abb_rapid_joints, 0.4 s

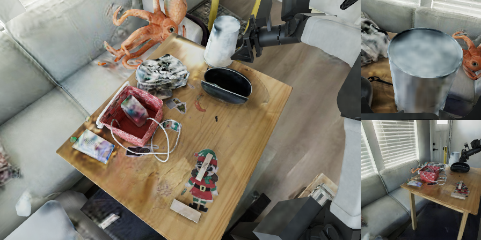R joints -38 141 115 -27 -53 -50, 523 -259 45, 78 41 -47, 49 -87 6, 56. Camera 255 230 545, 34 -30 -89, -65 -76 1
MoveAbsJ [-37.9,140.6,114.8,-26.7,-53.3,-50.2], vmax, fine, tool0;
g_MoveTo 55.9;

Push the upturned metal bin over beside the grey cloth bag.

MoveAbsJ [-34.5,147.8,126.1,-36.8,-55.0,-52.6], vmax, fine, tool0;
g_MoveTo 56.2;
